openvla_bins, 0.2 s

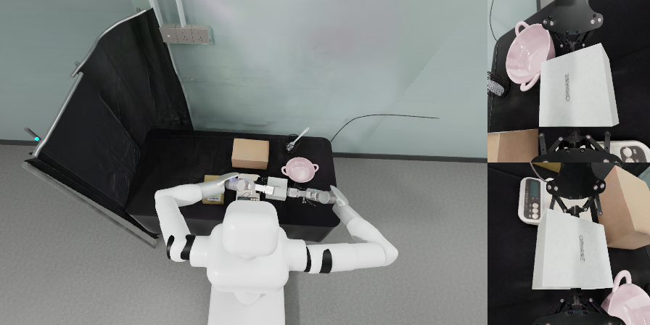R 245 150 1397, -63 -7 78, 14 -99 2, 0. L 121 130 1403, 65 10 75, -14 99 -1, 0. Camera 1377, 1 -49 -87

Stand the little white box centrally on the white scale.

106 120 129 128 126 126 0 106 121 128 128 126 125 0
